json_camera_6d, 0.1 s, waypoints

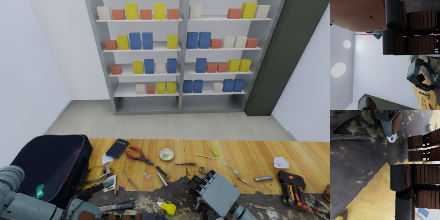R 130 341 629, -11 61 79, 34 77 -55, 33, tips -72 -77 105, -77 -119 114, -56 -132 113, -14 -81 61, 5 -92 52. L -128 262 443, 75 -63 -20, 65 76 8, 147, tips -82 47 121, -117 209 88, -93 223 82, -12 82 61, 8 92 53. Base. Camera 666, 0 -79 -61
{"right": {"position": [0.130, 0.341, 0.629], "rotation": [0.935, -0.209, 0.287, 0.339, 0.765, -0.547], "gripper": 0.033, "thumb": [-0.072, -0.077, 0.105], "index": [-0.077, -0.119, 0.114], "middle": [-0.056, -0.132, 0.113], "ring": [-0.014, -0.081, 0.061], "little": [0.005, -0.092, 0.052]}, "left": {"position": [-0.128, 0.262, 0.443], "rotation": [-0.099, 0.191, -0.977, 0.649, 0.756, 0.082], "gripper": 0.147, "thumb": [-0.082, 0.047, 0.121], "index": [-0.117, 0.209, 0.088], "middle": [-0.093, 0.223, 0.082], "ring": [-0.012, 0.082, 0.061], "little": [0.008, 0.092, 0.053]}, "base": [0.000, 0.000, 0.000]}

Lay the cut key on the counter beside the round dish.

{"right": {"position": [0.130, 0.338, 0.627], "rotation": [0.936, -0.209, 0.284, 0.337, 0.767, -0.546], "gripper": 0.036, "thumb": [-0.073, -0.076, 0.106], "index": [-0.077, -0.119, 0.114], "middle": [-0.055, -0.131, 0.113], "ring": [-0.014, -0.081, 0.062], "little": [0.005, -0.092, 0.053]}, "left": {"position": [-0.128, 0.263, 0.442], "rotation": [-0.093, 0.193, -0.977, 0.653, 0.753, 0.087], "gripper": 0.147, "thumb": [-0.081, 0.047, 0.121], "index": [-0.117, 0.208, 0.089], "middle": [-0.092, 0.222, 0.082], "ring": [-0.012, 0.082, 0.061], "little": [0.008, 0.092, 0.053]}, "base": [0.000, 0.000, 0.000]}
